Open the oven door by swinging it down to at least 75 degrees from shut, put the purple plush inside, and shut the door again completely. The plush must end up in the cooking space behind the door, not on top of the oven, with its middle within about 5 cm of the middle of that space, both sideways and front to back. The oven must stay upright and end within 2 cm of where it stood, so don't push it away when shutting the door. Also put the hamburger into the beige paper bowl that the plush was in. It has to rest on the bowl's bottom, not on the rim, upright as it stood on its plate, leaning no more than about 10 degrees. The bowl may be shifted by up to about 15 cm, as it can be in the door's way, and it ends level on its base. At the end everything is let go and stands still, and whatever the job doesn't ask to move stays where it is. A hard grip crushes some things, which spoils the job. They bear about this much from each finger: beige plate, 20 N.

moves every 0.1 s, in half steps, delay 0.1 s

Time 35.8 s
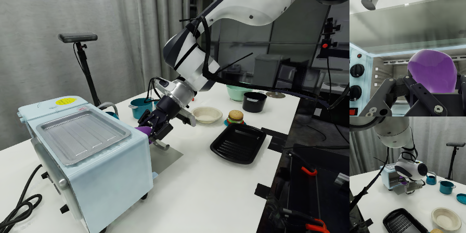C527 R466581362435557449561498420060e593469372

R407516452498498510490
R407514452498498510490
R409514458498500510490
R412512461499500508490
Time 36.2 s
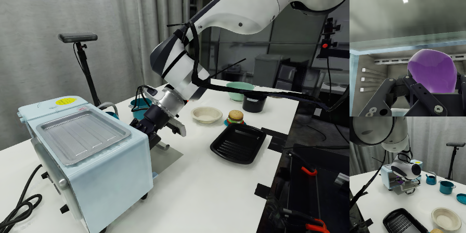C527 R457584352435556448561498421060e587474372

R428510475499502508490
R434510482499502508490
R441510487497502507490
R444510490497502507490
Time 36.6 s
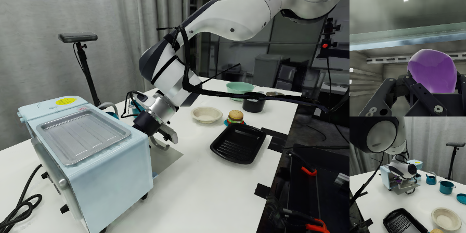C527 R451585346435556449561499421059e582478371

R446510490497502507490
R451508494500500506490
R455510496500500506490
R458512499500500506490
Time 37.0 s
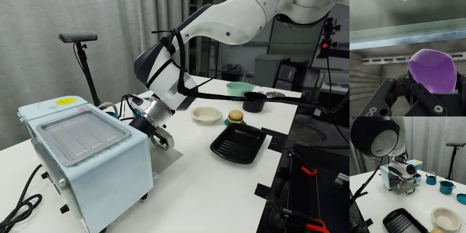C527 R448586344435555448561499421059e580480371

R460514500500500506490
R463514503500500506490
R464516504500500506490
R466516506500500506490
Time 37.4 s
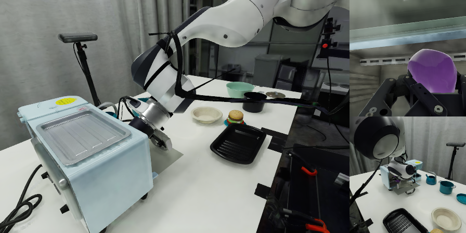C527 R447587343434555448561498421059e579482371

R467514507500500506490
R469512508502500507490
R469508508502500507490
R471506508502498507490
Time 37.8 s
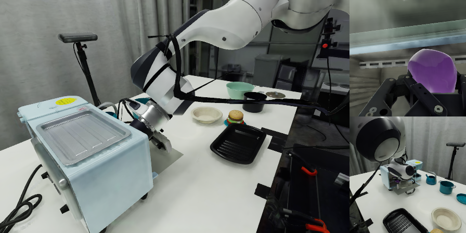C527 R447589342434555449561498420059e578483371

R469504508502498507529
R471504508502498507529
R474506507502498507529
R483508506500498504521
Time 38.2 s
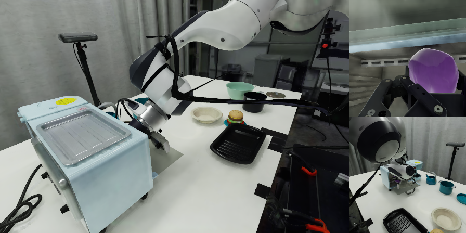C527 R444588343433554449561500421075e577484371

R492506505499500502512
R499504504
hold
R503496499
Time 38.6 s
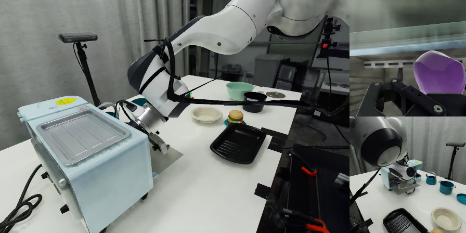C527 R443590344432553449560500420088e576486372

R503496497
R505496498
R505496498
R505496498
R505496498
R504496500
R504498500
R504498500
R506498500
R506498500
R504498500
R504500500
R505500498
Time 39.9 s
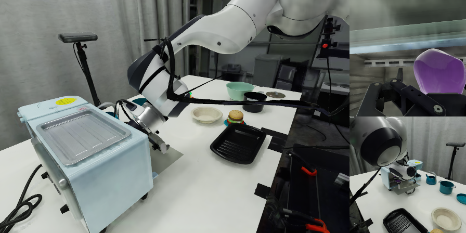C527 R442589344432553449561501421088e576486372

R505502498
R505502498
hold
hold
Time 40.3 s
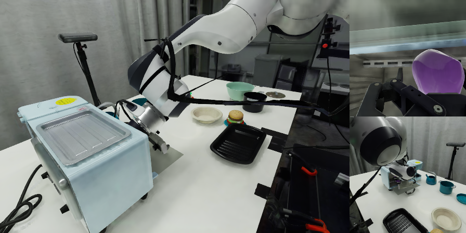C527 R443589343433553448561500421088e576486372

hold
hold
hold
R516494508
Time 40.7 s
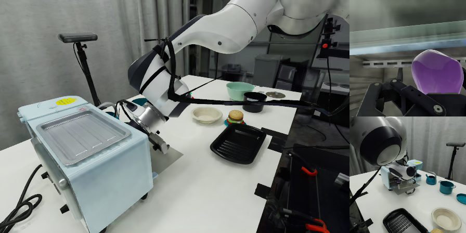C527 R443589343433553448561500421088e577485372

R530492516
R549486533
R564478545
R573472551
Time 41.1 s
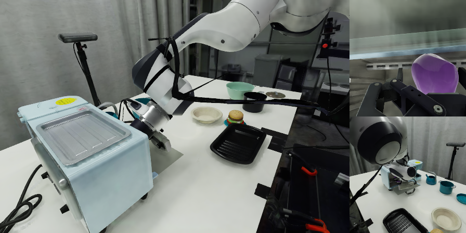C527 R448589348433554449560499420088e580483373

R577468552
R575466550502496505500
R574466549502496505500
R570468547502494505500
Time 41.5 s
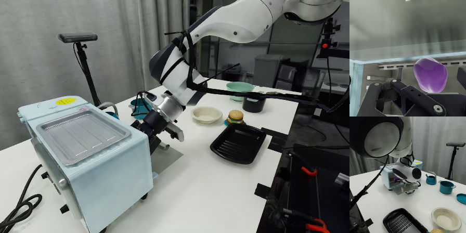C527 R460587358433554449559498419088e589477376

R574472541505492504500
R581478535508490501500
R584482527511488500500
R588486516514486497500
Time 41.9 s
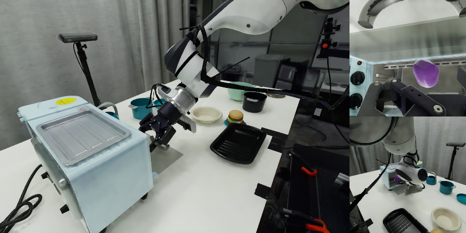C527 R472585366435555449560497420088e597471376

R593490509515482495500
R595492503515480493500
R596494500516480491500
R596494500517482489500
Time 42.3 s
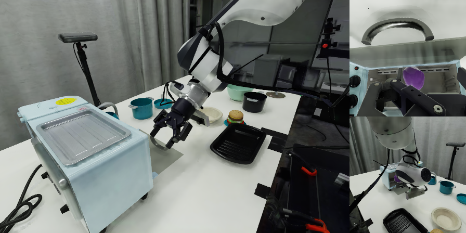C527 R486585368441561447565498424088e603464372

R595494497517482489500
R589506491516482491500
R580514487514484492500
R566520484512484496500
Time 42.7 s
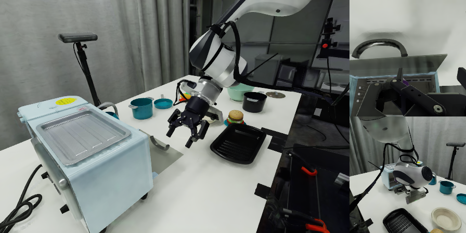C527 R501587368449569448570498428088e606457367

R542514486509486499500
R521516484507488503500
R506518483506490507500
R497520484505490508500
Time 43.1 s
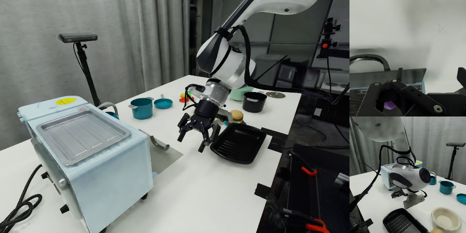C527 R509591366453571448571496430088e607455365

R492522486505492508500
R486522491507494509500
R481522493507494511500
R477522493505494510500
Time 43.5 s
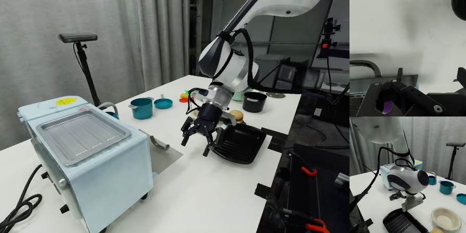C527 R512594364455572448572495431088e607456365

R473522492504496512500
R473522492504496512500
R472518494504496512500
R470512495504496512500
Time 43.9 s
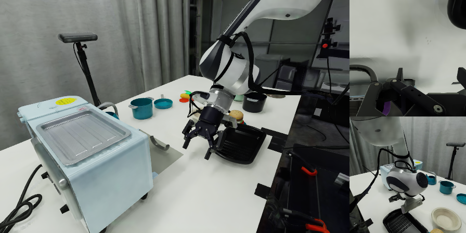C527 R513596363455572447573495432088e607457366

R468508499504496512500
R468504501504496512500
R468502499503498510500
R470500500504498508500
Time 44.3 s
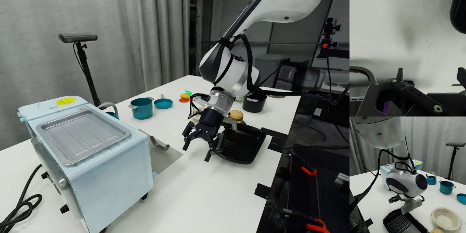C527 R512597363454572448574498432088e607458368

R477498500
R485496499
R494498500
hold
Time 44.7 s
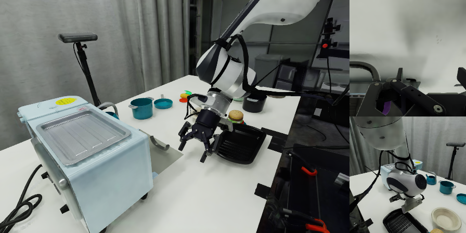C527 R508597363452571448574501433088e606459369

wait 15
R495512490
R486526480
R479532475
R474534471
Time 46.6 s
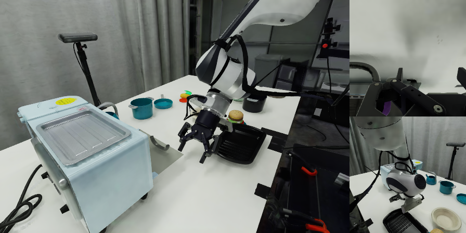C527 R508599362453572449574500433088e605460370

R475516476
R476496485
R477466493
R476444495
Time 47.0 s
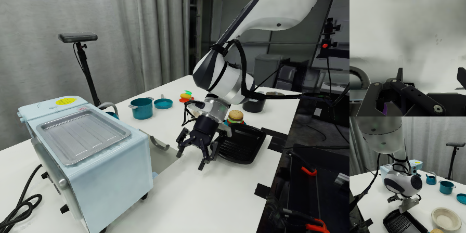C527 R506601358454572448574500433088e603461370

R472416490
R471392481
R463374461
R459368444
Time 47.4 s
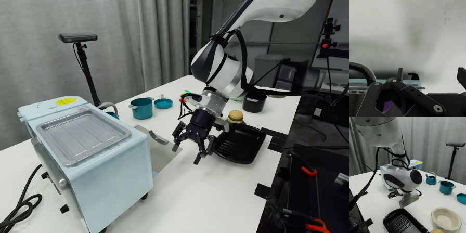C527 R501591358451571449573502432088e604456364

R459380433505498491500
R458396429513498481500
R459418427520498475500
R460434430523498472500
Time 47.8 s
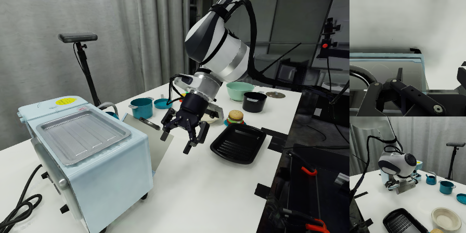C527 R494576349455575452574501432088e604449351

R465450446521500478500
R466464460520500482500
R469476474516502485500
R470484482511502487500
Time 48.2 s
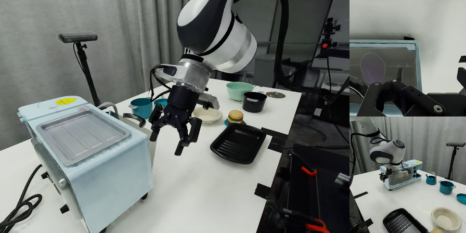C527 R489570339464584460575501434088e603445340

R476488491507502492500
R477492493507502494500
R478494496507502494500
R477494493507502494500
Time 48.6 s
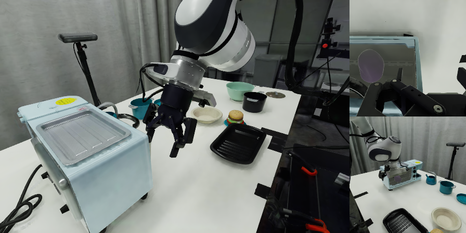C527 R487569337467587464575501433088e602445338

R476494491504502495500
R474494490
R474496490
R475498493
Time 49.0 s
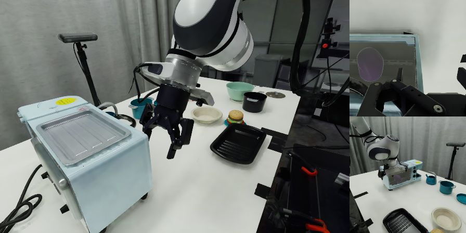C527 R485569335468588465574501433088e601445337

R480500497
R480502501
R483502500
R483502500
